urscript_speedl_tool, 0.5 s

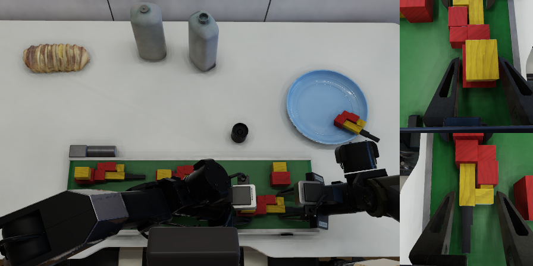R 193 815 147, -75 66 2, 2 -1 100, 43. L 111 816 137, 77 64 0, 0 0 -100, 42. Camera 865, 2 94 35, 100 -2 0

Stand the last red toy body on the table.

speedl(in_tool([0.003, 0.004, -0.065, -0.01, -0.04, 0.09]), a=5) # right
rq_move(126) # right
speedl(in_tool([0.001, -0.001, -0.045, 0.00, 0.00, 0.00]), a=5) # left
rq_move(144) # left
